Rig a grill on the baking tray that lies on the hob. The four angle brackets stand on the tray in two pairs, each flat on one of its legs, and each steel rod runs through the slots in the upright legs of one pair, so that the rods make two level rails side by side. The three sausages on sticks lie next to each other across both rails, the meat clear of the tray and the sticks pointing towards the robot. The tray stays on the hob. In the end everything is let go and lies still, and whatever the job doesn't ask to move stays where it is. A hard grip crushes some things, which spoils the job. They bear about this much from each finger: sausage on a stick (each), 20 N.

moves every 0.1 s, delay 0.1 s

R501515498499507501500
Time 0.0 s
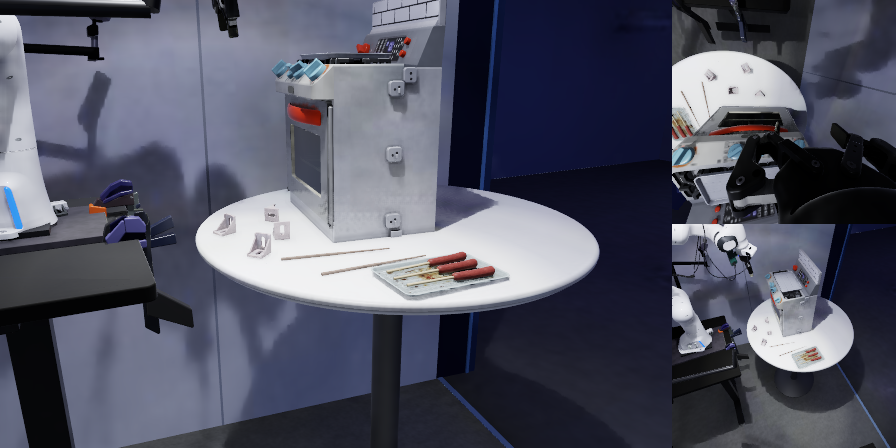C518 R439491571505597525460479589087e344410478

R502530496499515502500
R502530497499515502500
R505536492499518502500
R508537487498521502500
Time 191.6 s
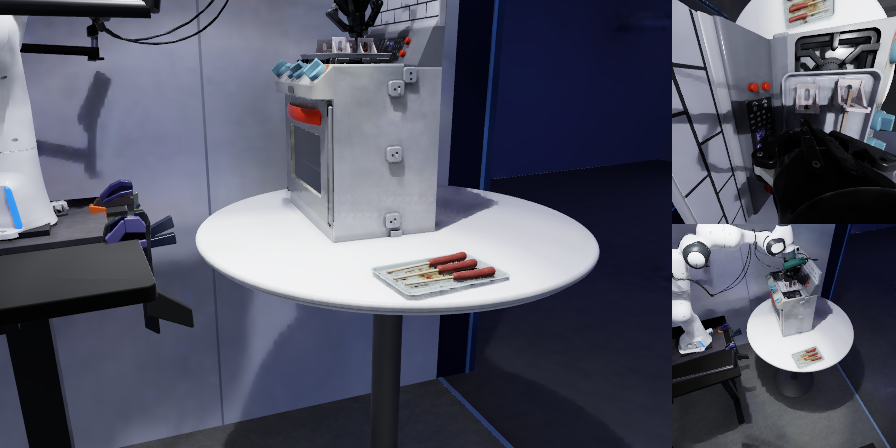C518 R515497559519598505406519472005e395424501

R502500492
R501501492
R501501492
R500503494
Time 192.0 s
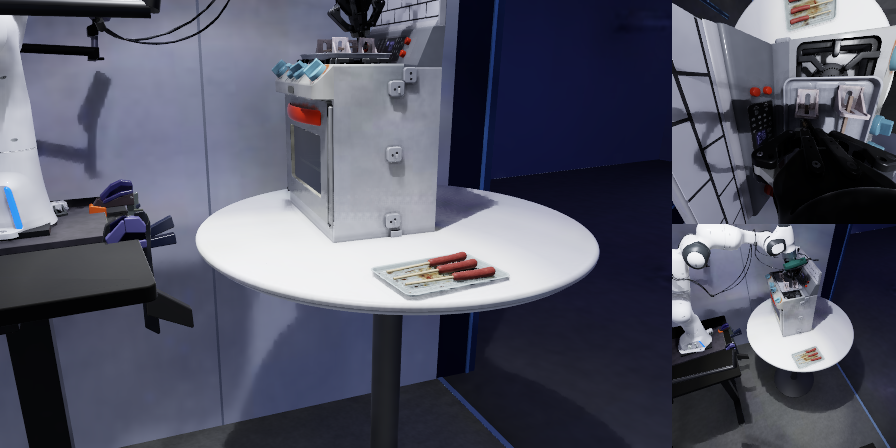C518 R516497557519598505406519471005e395424500

R499504495
R498504497
R498503498
R497502499
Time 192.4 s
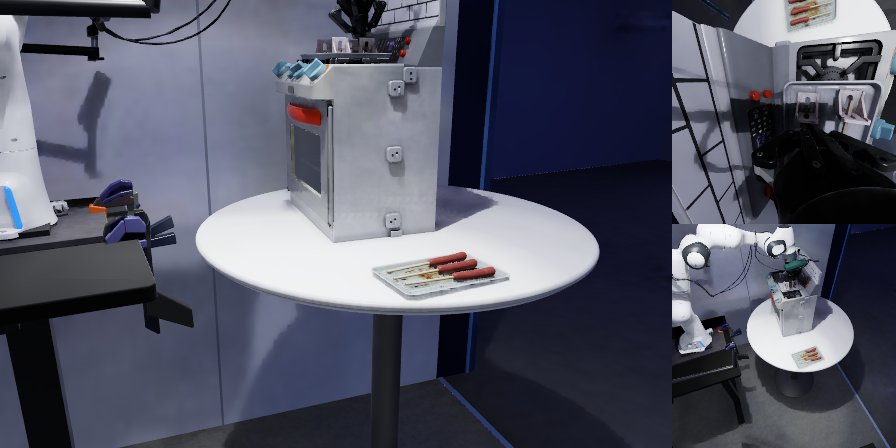C518 R516498556519598506406519471005e395424500

R498501499
R498500499
R498500499
R498500499500500500514
R498500499500500500509
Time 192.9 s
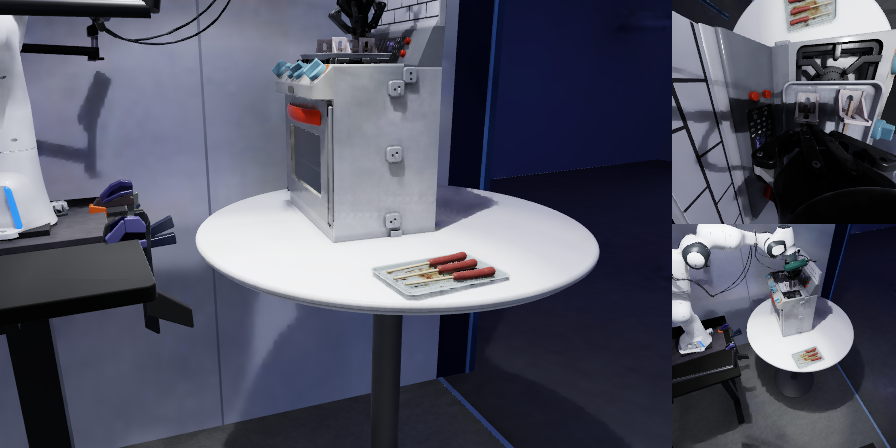C518 R516498556519598506406519471006e395424500

R498500499500500500507
hold
hold
hold
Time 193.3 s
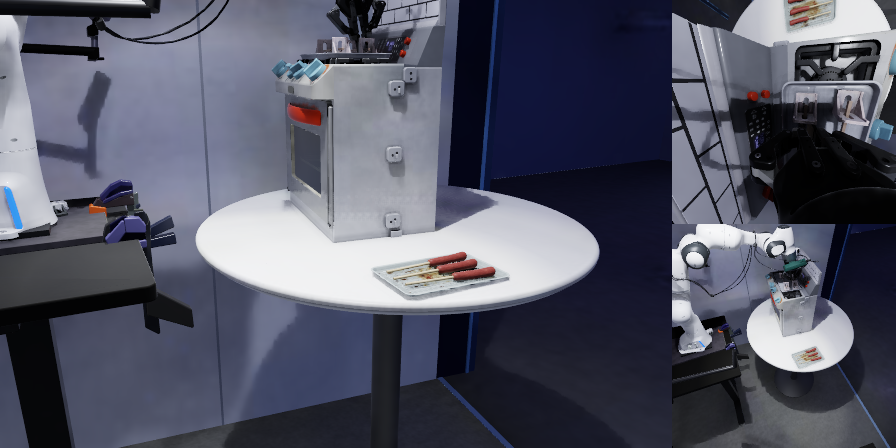C518 R515498555519598506406519471013e395424500

hold
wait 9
R500481502500501500500
R499463504500502501500
R503451486502510502500
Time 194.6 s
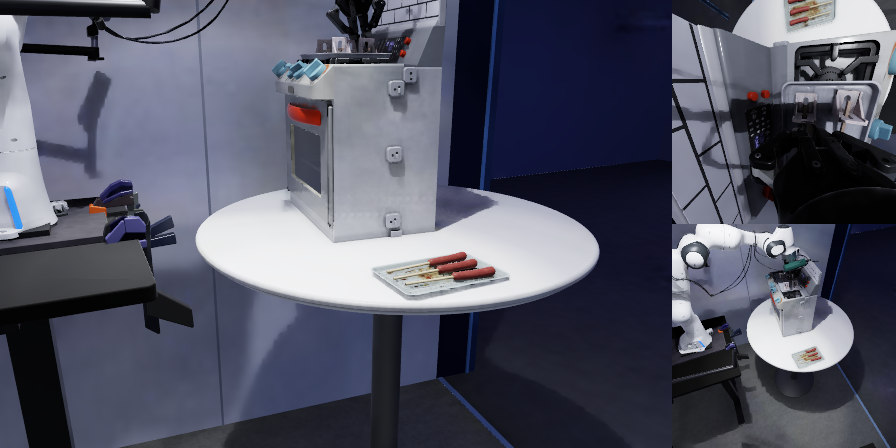C518 R516496556519598506406520471013e394423499

R506446467503517505500
R510462453504521506511
R513480449503521506511
R513495451503520506508
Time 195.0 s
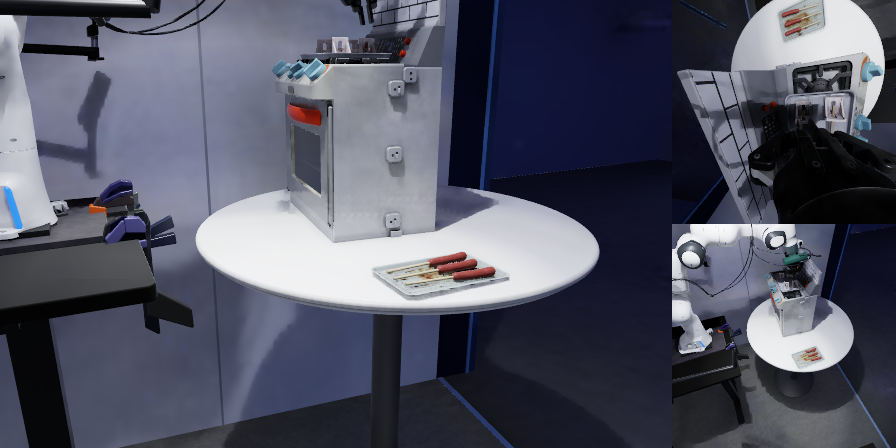C518 R518483544518598508403519486024e394422496

R509502466502516505500
R509508470502516505500
R510513470502516505500
R512518465502517505500
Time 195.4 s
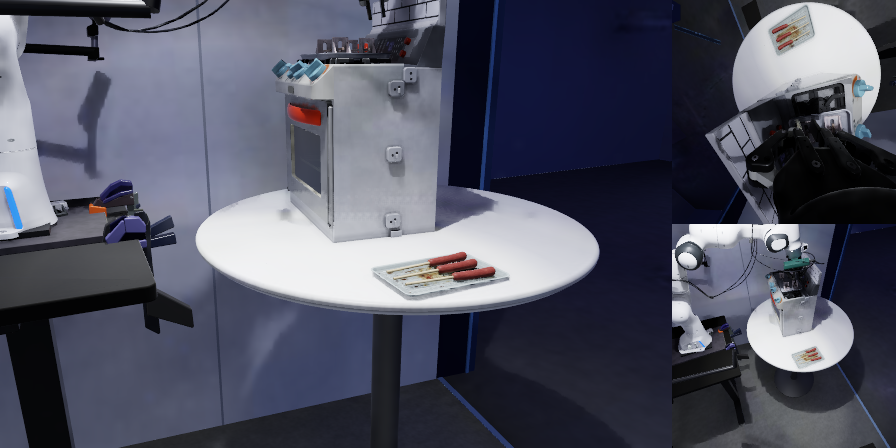C518 R522483532517598508401517501024e395422493

R511517470501515505500
R512521470502515504500
R514524471502515504500
R516527469502517503500
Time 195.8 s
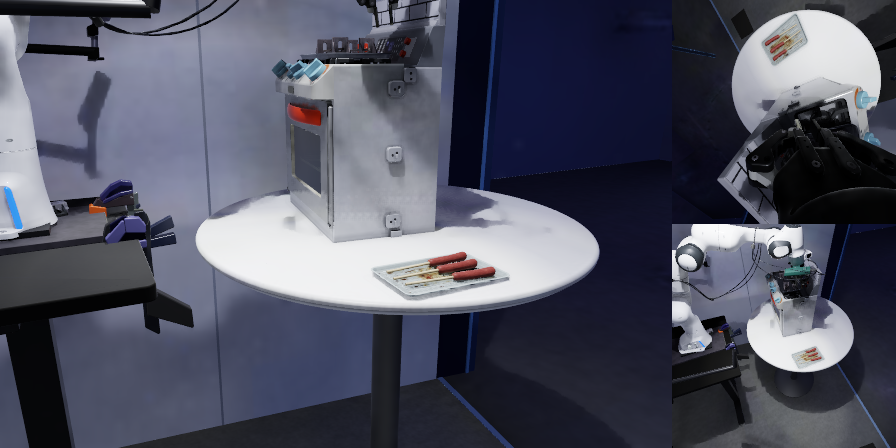C518 R525488522514599508402513514024e397423492

R515524475502514502500
R517527476502515501500
R517530476502515501500
R519533474503517501500
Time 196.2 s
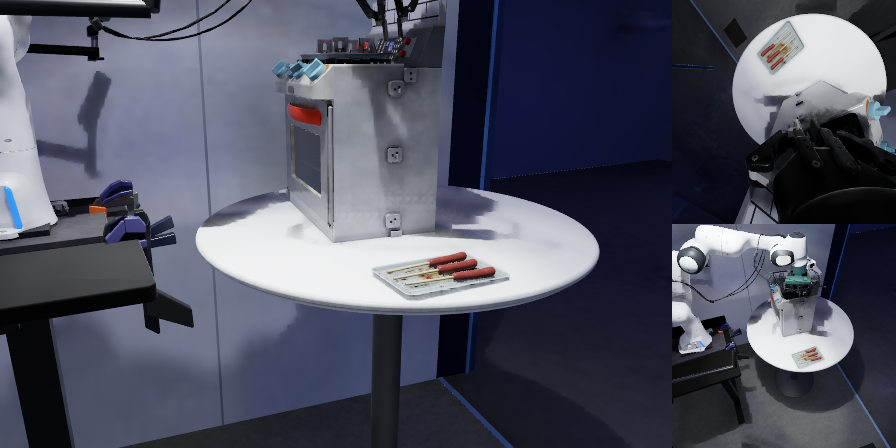C518 R529495513514599509404511526024e400425490

R516529479502514502500
R517532479502514501500
R517534480502515501500
R519537479503516501500
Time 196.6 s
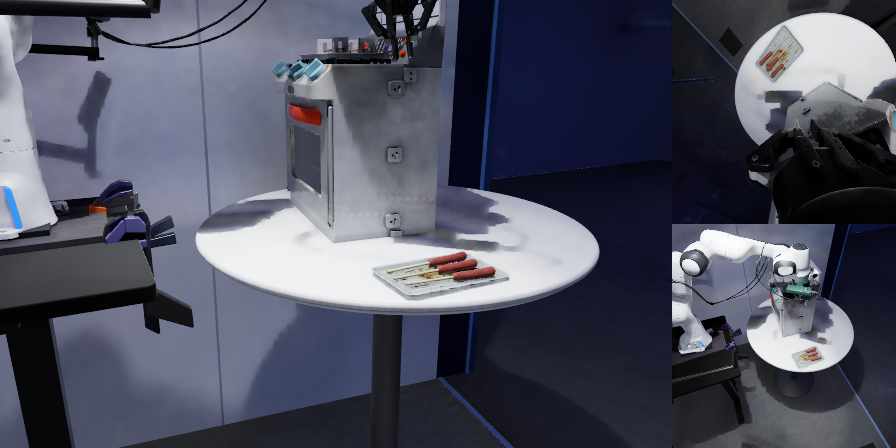C518 R533504505514598510408510538024e404428489

R516532483502514501500
R517535483502514501500
R517537483502514501500
R518541482503515501500
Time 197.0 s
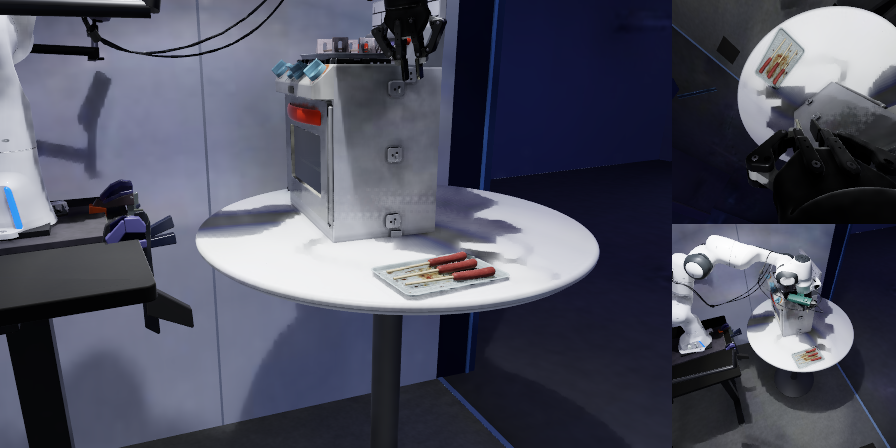C518 R537514498515598511413508549024e408431488

R516535485502513501500
R517538486502513500500
R517539487503514500500
R519543487503515500500
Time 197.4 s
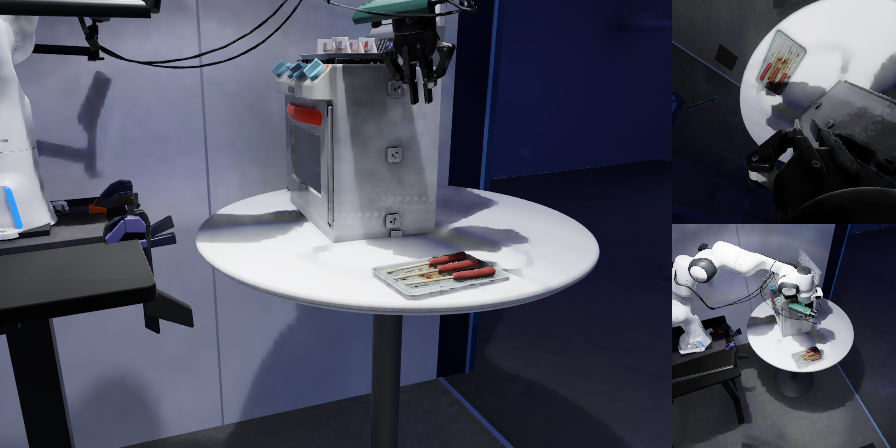C518 R541524493517598512419507559024e412435487

R516537489502512500500
R516539489502512500500
R517541491503513500500
R519544490504514500500
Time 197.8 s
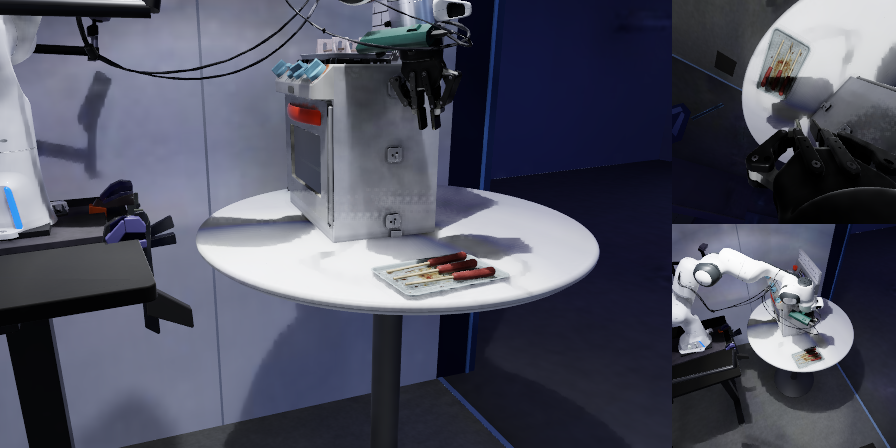C518 R544535489518597513426505567024e417440486

R517538492503512500500
R518541493503512500500
R520542495503512499500
R521545496504513499500
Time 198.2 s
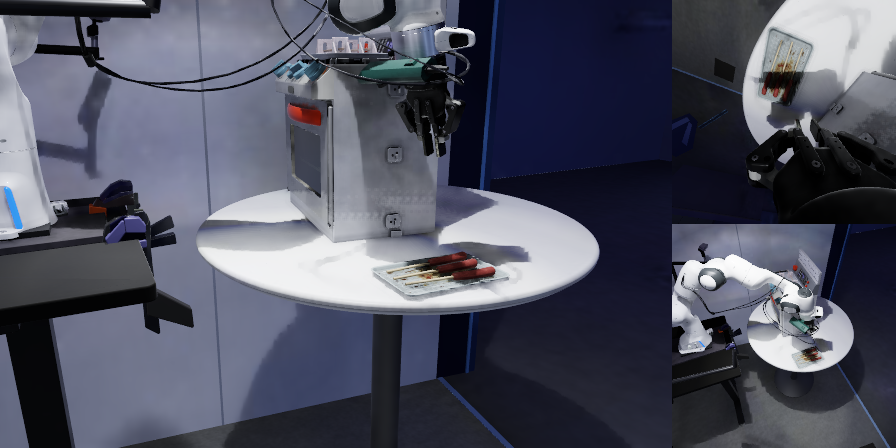C518 R546547485520597514434503575024e421445485

R520539498504511499500
R520542499504511499500
R520544500505512498500
R521548500505513498500
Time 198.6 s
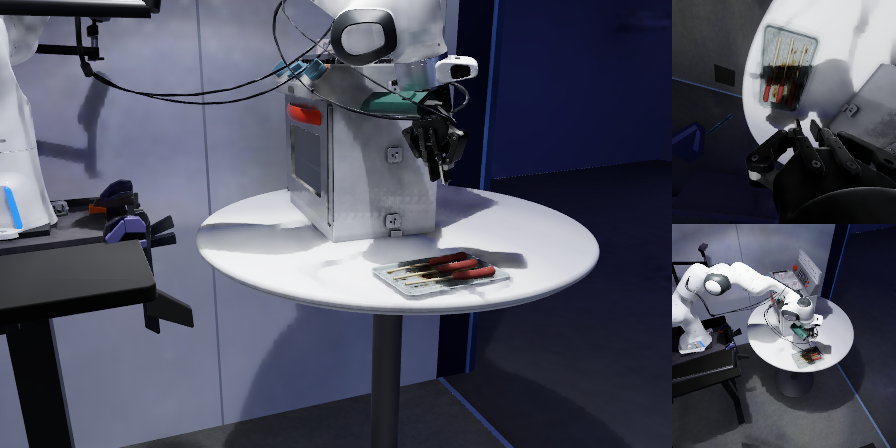C518 R549558482523596514442502581024e425451485

R518541501505511498500
R517540502505510499500
R517537504505509498500
R516534504505509498500
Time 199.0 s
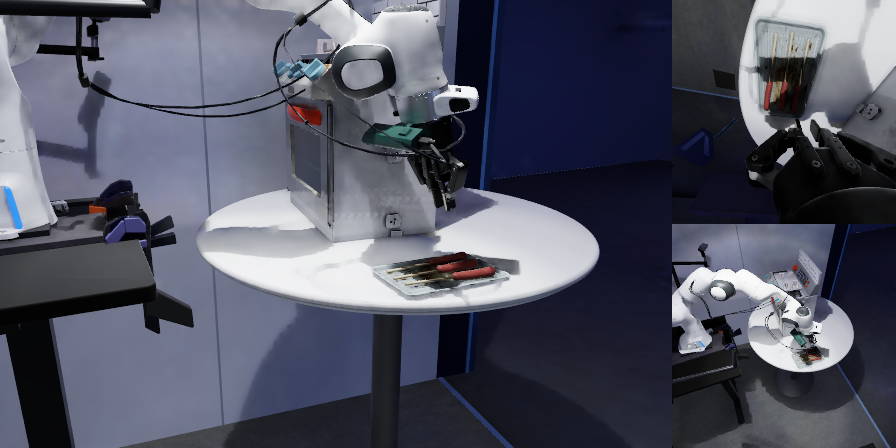C518 R551570480526595515450500586024e428458484

R515528505504507499500
R513525506503506499500
R512521507503505499500
R511519508503505499500
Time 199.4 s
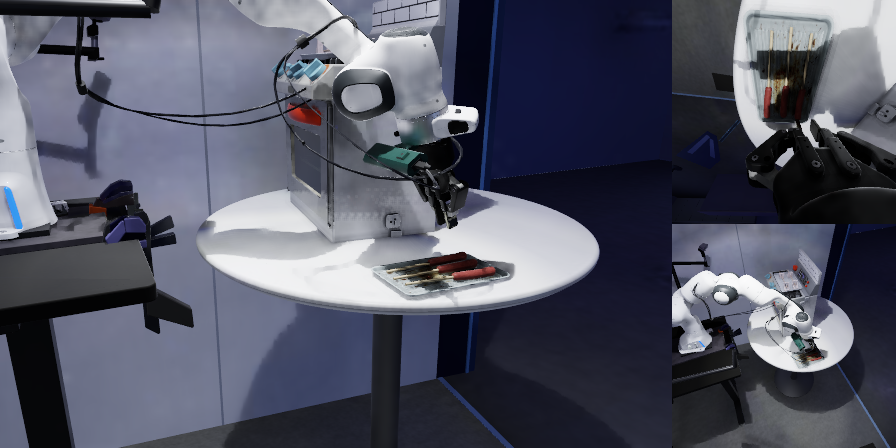C518 R552577480528595516454499589024e430463483

R510518507503505499500
R510515507503504499500
R510514507503503500500
R510514507503502500500
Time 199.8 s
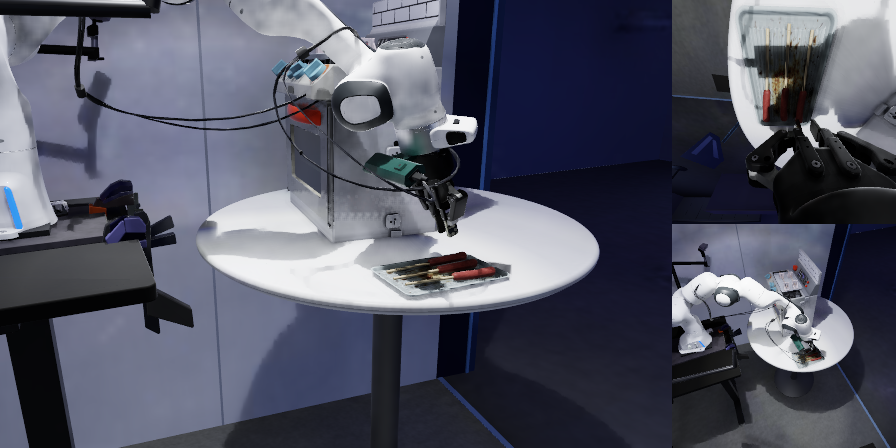C518 R552580480529594516456498590024e431465483

R509514507
R509514507
R509512507
R509509507
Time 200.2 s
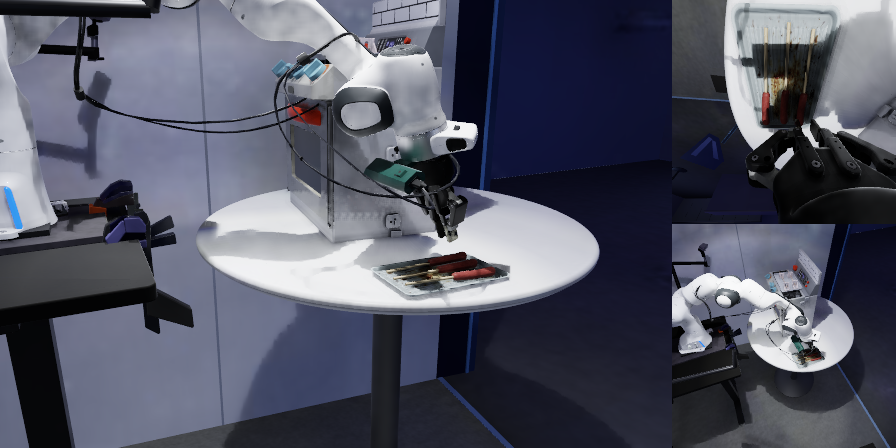C518 R552582480529594516457498590024e431467483

R509507507
R509506507
R508505507
R508506507
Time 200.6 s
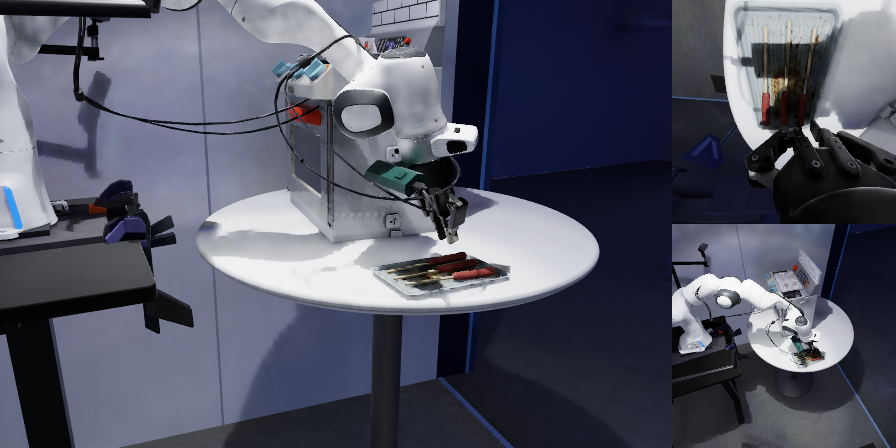C518 R553583480529594517457497590024e432468483

R507505506
R505504504
R503502502
hold
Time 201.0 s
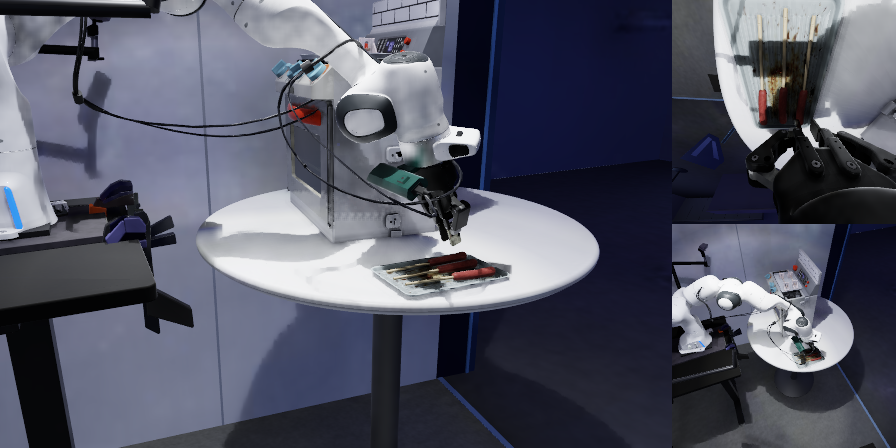C518 R555584482530594518458496591024e432470482

hold
R498499500
R497499500
R497499500
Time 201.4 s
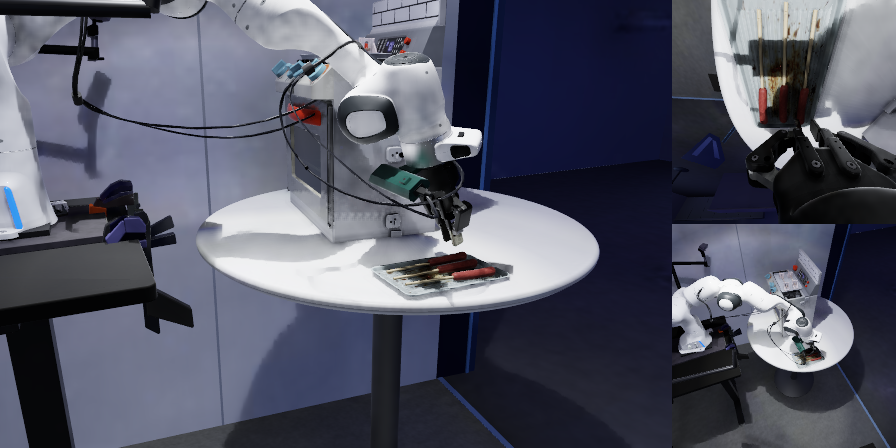C518 R555584482530594518458496591024e432471482

R497499500
R497499500
R497499500
R497499500
R498499500
